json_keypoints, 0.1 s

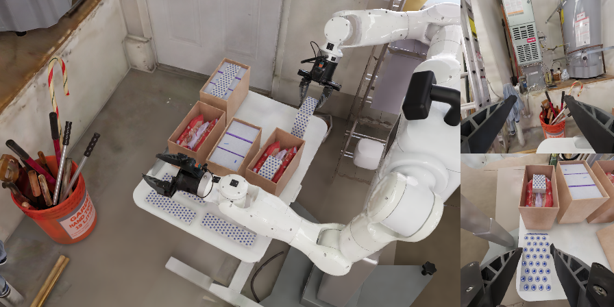R 326 -204 170, 4 59 -81, 100 -7 0, 45. L 642 249 201, 100 7 -1, 7 -98 -17, 84. Camera 144 737 1211, 26 -51 -82, -89 -45 0
{"right": {"points": [321.6, -274.0, 267.0, 293.8, -201.3, 170.0, 358.9, -205.9, 169.9]}, "left": {"points": [522.1, 240.5, 202.0, 645.4, 197.9, 191.7, 638.2, 300.4, 209.9]}}

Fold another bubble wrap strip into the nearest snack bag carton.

{"right": {"points": [321.2, -259.7, 290.0, 302.0, -187.1, 192.6, 355.5, -191.7, 193.4]}}
